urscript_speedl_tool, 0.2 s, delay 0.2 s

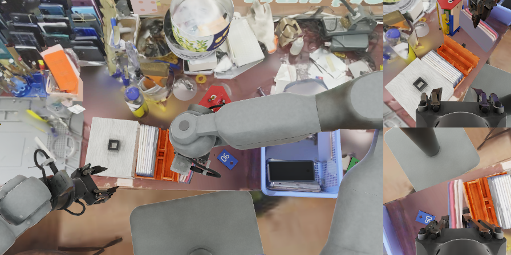R 2 1044 176, 1 100 0, -94 1 33, 26. L -216 993 111, 41 87 28, 58 0 -82, 59. Camera 1228, 0 97 25, 100 0 0

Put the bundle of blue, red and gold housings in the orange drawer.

speedl(in_tool([-0.035, 0.099, 0.004, 0.01, -0.01, -0.39]), a=5) # right
rq_move(255) # right
speedl(in_tool([0.000, 0.000, 0.000, 0.00, 0.00, 0.00]), a=5) # left
rq_move(90) # left
